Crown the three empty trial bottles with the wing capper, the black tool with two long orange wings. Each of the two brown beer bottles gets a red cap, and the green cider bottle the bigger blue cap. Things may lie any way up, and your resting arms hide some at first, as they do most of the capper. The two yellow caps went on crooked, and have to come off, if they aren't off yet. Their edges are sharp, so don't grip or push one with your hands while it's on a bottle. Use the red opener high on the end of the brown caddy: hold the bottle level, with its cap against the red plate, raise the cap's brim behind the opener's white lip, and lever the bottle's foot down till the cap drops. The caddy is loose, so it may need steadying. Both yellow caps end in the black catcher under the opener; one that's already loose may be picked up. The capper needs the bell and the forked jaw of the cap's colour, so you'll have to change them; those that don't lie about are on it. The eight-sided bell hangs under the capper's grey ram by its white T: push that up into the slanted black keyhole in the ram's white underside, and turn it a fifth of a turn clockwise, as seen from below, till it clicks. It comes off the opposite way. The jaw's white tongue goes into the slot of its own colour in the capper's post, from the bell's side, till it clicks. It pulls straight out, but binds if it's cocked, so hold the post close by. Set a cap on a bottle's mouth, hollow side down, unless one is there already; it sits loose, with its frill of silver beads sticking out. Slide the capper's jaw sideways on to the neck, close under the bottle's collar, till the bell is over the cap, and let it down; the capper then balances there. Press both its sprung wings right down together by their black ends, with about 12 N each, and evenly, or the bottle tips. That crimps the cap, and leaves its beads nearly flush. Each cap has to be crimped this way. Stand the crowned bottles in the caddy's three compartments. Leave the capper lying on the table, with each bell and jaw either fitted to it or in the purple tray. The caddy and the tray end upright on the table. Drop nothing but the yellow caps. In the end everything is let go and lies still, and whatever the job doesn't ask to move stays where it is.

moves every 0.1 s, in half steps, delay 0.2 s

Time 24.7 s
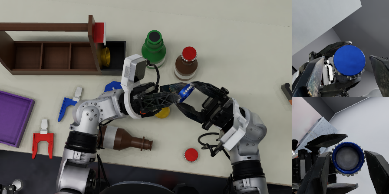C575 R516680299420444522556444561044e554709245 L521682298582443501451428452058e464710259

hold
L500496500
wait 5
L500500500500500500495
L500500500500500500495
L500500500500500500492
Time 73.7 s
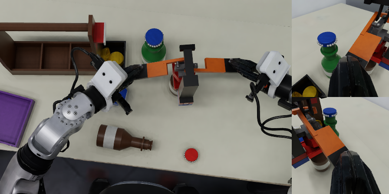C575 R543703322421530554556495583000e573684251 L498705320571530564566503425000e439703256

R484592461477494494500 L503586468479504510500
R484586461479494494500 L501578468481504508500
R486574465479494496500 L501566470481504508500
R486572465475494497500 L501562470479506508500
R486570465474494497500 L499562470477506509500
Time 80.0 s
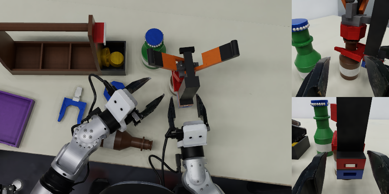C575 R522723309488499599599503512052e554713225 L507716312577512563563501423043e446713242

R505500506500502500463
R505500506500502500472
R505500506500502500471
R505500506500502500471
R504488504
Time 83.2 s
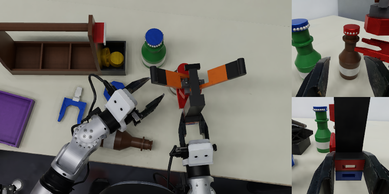C575 R525718298490499600600501510030e559709216 L507716312577511563563501423043e446713243

R597476484 L529530505485516514500
R611468486 L512528497489506507500
R603468489500504504490 L502518496494502503500
R590468494 L502510498
R554480496 L500508498
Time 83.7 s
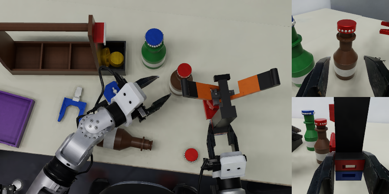C575 R541714292488499599599500512030e569698209 L511719313581519556557500418043e447712248

R530494499 L500504498
R514504501
R510508499496502496490
R510508499496502496490
R508508499
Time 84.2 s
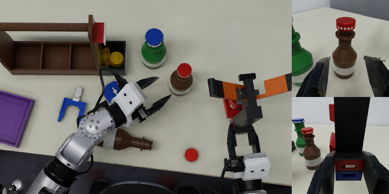C575 R549710292489496599599502511030e572692208 L511719313581520556557500418043e447712248

R506508499
R506506497
R504504498
hold
hold
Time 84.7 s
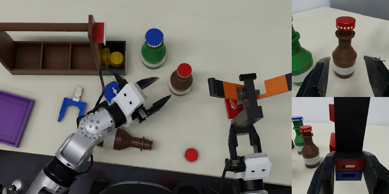C575 R550710292489498599599501511030e573692208 L511720313581520555557500418043e447712248

hold
L518506514
L537510526
L548514535
L548516537
L537516530
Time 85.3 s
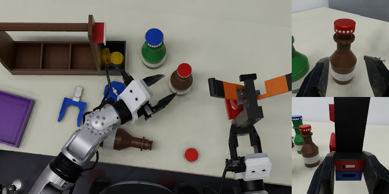C575 R550711291489498599599501511030e573691207 L515720315581520554556499417043e450712251

L529512525
L518506514
L513502511
L507498505504500500460
L507496505504500500460
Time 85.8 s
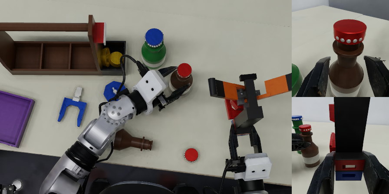C575 R550711291489498599599501511030e573691207 L522723321581521555556499417043e456711256

L504494504504500500472
L504494502504500500475
L504494502504500500475
L504494502504500500475
L498466496502498500490
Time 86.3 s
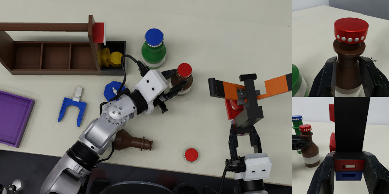C575 R550711291489498599599501511030e573691207 L522724321581521555557499418026e457711256

L491440489502496500490
L471424471502490498490
L451424459503482494490
L422428448504472496490
L402424446506464495490
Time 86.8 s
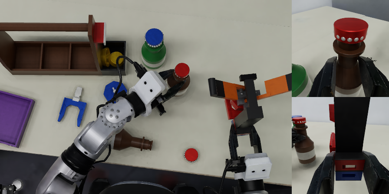C575 R550711291489498599599501511030e573691207 L519717318577523559561500420026e454712254

L380422448508456495490
L368424452508452497490
L378438465506454499490
L393452473506460499490
L398468483504462500490
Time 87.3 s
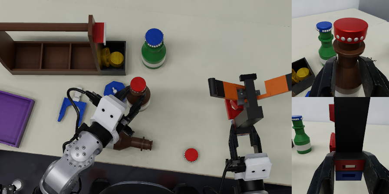C575 R550711291489498599599501511030e573691207 L494705307556523580582499443026e444712238

L400468483506462495490
L387462494509454487490
L362466505511444489490
L344480525512438495490
L335498538510436501490
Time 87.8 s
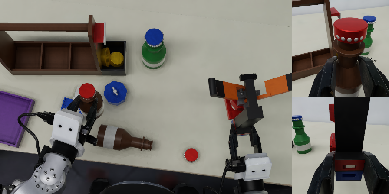C575 R550711291489498599599501511030e573691207 L468703303526525593596501472026e429700226

L337522552506436503490e503508510
L341536559502436504490e505516532
L374542564502450504490
L402550561500460504490
L439536535499476506490
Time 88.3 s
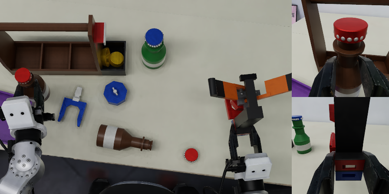C575 R550711291489498599599501511030e573691207 L436706313483521596598499517026e430702224

L467514512501488506490
L484496500502496504490
L488488499504498504490
L488488499
L488488499
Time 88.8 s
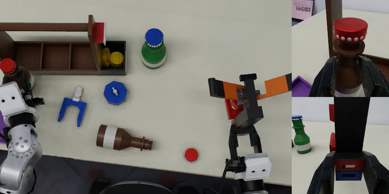C575 R550711291489498599599501511030e573691207 L428713319471523593595500530026e433705230

L490488499
L492490501
L496494500
hold
hold
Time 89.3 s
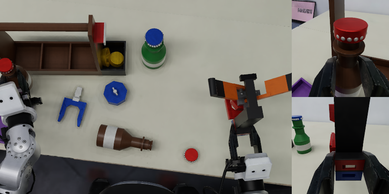C575 R550711291489498599599501511030e573691207 L427712319470521593595501531026e432705230

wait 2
L501502524
L501504546
L501510564
L501516568
L502516572494500501490
